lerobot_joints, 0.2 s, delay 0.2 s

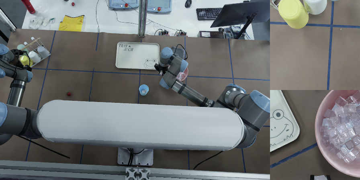R joints 44 -49 87 -94 118 82, 556 -175 129, 0 -1 -100, -44 -90 1, 23. L joints -91 -86 -95 -86 -136 0, 457 840 230, -4 1 -100, 6 -100 -1, 88. Camera -173 14 1633, 36 1 -93, 4 -100 1
{"right_j1.pos": 43.9, "right_j2.pos": -48.8, "right_j3.pos": 87.1, "right_j4.pos": -94.2, "right_j5.pos": 118.4, "right_j6.pos": 81.6, "right_grip.pos": 26, "left_j1.pos": -91.0, "left_j2.pos": -86.2, "left_j3.pos": -95.1, "left_j4.pos": -85.7, "left_j5.pos": -135.5, "left_j6.pos": -0.3, "left_grip.pos": 100}

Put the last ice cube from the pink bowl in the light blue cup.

{"right_j1.pos": 30.4, "right_j2.pos": -43.8, "right_j3.pos": 92.7, "right_j4.pos": -99.1, "right_j5.pos": 110.0, "right_j6.pos": 93.7, "right_grip.pos": 0, "left_j1.pos": -91.0, "left_j2.pos": -86.2, "left_j3.pos": -95.1, "left_j4.pos": -85.7, "left_j5.pos": -135.5, "left_j6.pos": -0.3, "left_grip.pos": 100}
